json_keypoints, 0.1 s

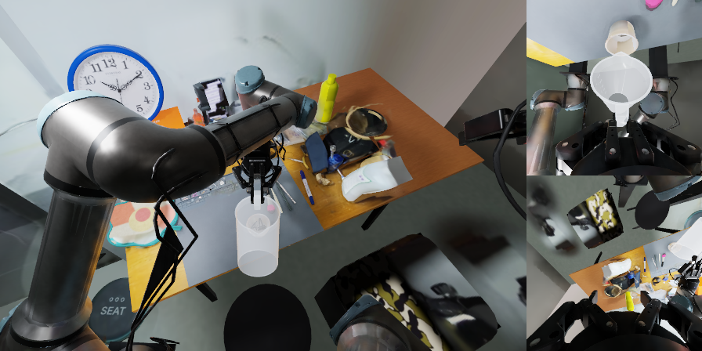R 375 -364 439, 48 -1 -88, -2 100 -2, 88. L 391 31 199, -99 -5 -15, 6 -100 -2, 20. Camera 71 -4 750, 58 3 -82, 4 -100 -2
{"right": {"points": [317.2, -362.9, 544.0, 375.9, -417.9, 440.0, 373.5, -310.4, 437.3]}, "left": {"points": [509.4, 37.7, 216.7, 392.1, 11.6, 198.4, 389.8, 51.2, 199.3]}}

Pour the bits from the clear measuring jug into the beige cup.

{"left": {"points": [508.4, 40.0, 242.5, 391.8, 23.9, 217.3, 390.6, 43.9, 217.6]}}
